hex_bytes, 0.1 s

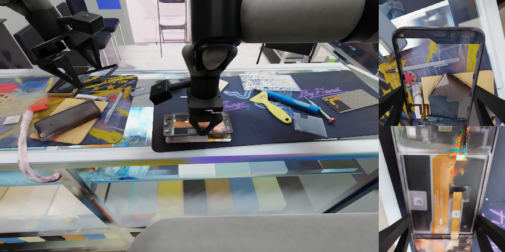R 30 320 317, 0 100 2, -6 -2 100, 68. L -235 235 384, 33 94 -9, -25 -1 -97, 75. Base. Camera 356, 0 73 68, 100 0 0

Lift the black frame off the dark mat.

7FC7D184981D8028134FD8008008008008008003B8800800800
